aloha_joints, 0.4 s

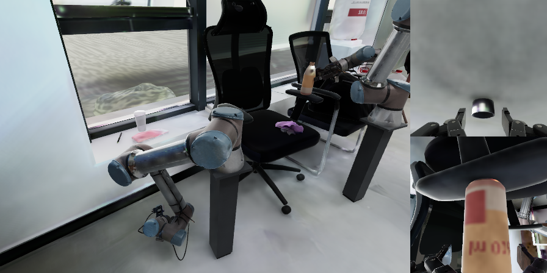R joints 60 -109 147 -98 -24 -121, 366 -277 749, 29 89 -35, -95 31 0, 88. L joints 136 27 91 -216 -139 80, 273 682 31, 61 -46 -64, 60 80 0, 52. Camera -663 873 1095, 81 -35 -48, -39 -92 0
[2.378, 0.468, 1.586, -3.764, -2.423, 1.402, 0.59, 1.051, -1.909, 2.562, -1.716, -0.419, -2.106, 1.00]

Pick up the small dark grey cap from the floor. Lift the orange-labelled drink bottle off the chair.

[2.362, 0.485, 1.563, -3.777, -2.423, 1.377, 0.11, 1.097, -1.882, 2.595, -1.882, -0.391, -1.989, 0.54]
